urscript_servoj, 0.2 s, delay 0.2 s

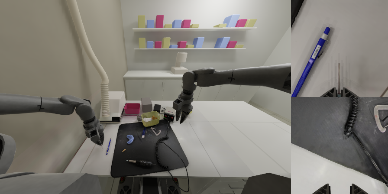R joints 34 -62 -112 -115 6 -20 78, 325 -228 179, 0 0 -100, 85 53 0, 23. L joints -48 78 150 -111 20 -19 -56, 236 365 41, 0 0 -100, -57 82 0, 4. Base. Camera -118 26 646, 86 0 -50, 0 -100 0
servoj([0.5966, -1.0742, -1.9593, -2.0129, 0.1074, -0.3471, 1.3586]) # right
rq_move(206) # right
servoj([-0.8300, 1.3634, 2.6119, -1.9391, 0.3439, -0.3349, -0.9724]) # left
rq_move(246) # left
set_base([0.000, 0.000, 0.0000])

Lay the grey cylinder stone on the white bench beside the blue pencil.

rq_move(207) # right
servoj([-0.7732, 1.3314, 2.6120, -1.9317, 0.3529, -0.2917, -0.9117]) # left
rq_move(255) # left
set_base([0.000, 0.000, 0.0005])
